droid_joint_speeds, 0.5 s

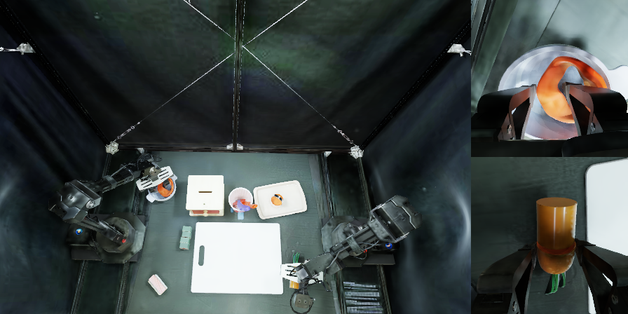R joints 30 -6 48 1 45 -52, -133 -246 41, -4 2 -100, 14 99 2, 40. L joints 58 -3 46 0 45 -63, 214 327 34, 1 0 -100, 50 -86 0, 30. Camera -207 5 1233, 44 -1 -90, 1 -100 1

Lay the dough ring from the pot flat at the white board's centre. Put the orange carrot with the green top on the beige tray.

[-1.11, -0.44, 0.23, -0.02, 0.28, -1.05, 1.00, -0.41, -0.34, -0.40, 0.00, 0.74, 0.02, 0.99]
